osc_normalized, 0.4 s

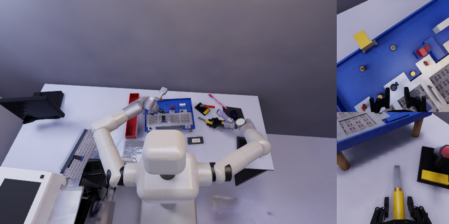R 469 -337 16, 41 71 -57, 86 -51 0, 35. L 529 42 112, 35 -23 -91, -51 -86 1, 27. Camera -182 1 1288, 51 -1 -86, -3 -100 0

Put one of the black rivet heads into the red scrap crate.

[-0.006, 0.001, 0.141, 0.000, 0.000, 0.003, -0.03, 0.035, -0.011, -0.102, 0.000, 0.000, 0.000, 0.20]
